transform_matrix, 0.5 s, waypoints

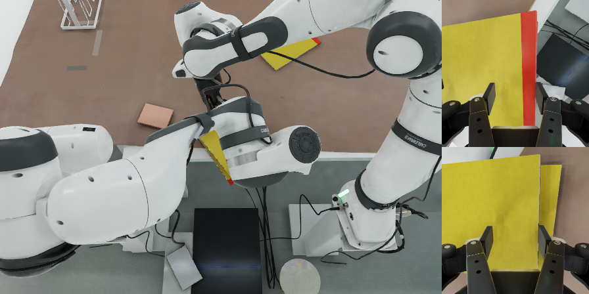R 195 43 60, -37 -21 -90, 74 52 -43, 55. L 58 -65 71, 31 19 -93, -78 -51 -37, 55. Camera -319 8 926, 43 3 -90, 3 -100 -2
right matrix: -0.564 0.739 -0.368 0.195 0.825 0.523 -0.215 0.043 0.034 -0.425 -0.905 0.060; gripper: 0.055
left matrix: 0.546 -0.777 0.313 0.058 -0.838 -0.510 0.195 -0.065 0.008 -0.368 -0.930 0.071; gripper: 0.055

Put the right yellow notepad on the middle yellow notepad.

right matrix: -0.578 0.733 -0.359 0.193 0.816 0.518 -0.256 0.037 -0.001 -0.441 -0.898 0.048
left matrix: 0.576 -0.737 0.353 0.084 -0.817 -0.518 0.252 -0.040 -0.003 -0.434 -0.901 0.046
